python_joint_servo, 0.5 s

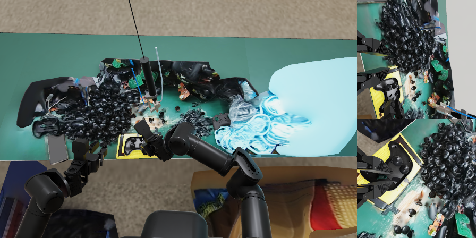R joints -69 -8 68 -80 -95 62 -40, 505 143 30, 40 41 -82, 71 -71 -1, 17. L joints 9 53 25 -136 89 63 34, 454 315 117, 79 -14 -59, -18 -98 0, 27. Camera 36 -5 1150, 47 0 -88, 1 -100 1
right.servo_j([-1.199, -0.137, 1.180, -1.397, -1.652, 1.079, -0.695])
right.gripper.move(0.017)
left.servo_j([0.163, 0.927, 0.434, -2.377, 1.557, 1.107, 0.593])
left.gripper.move(0.027)

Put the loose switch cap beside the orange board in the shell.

right.servo_j([-1.225, -0.251, 1.105, -1.595, -1.954, 1.135, -0.961])
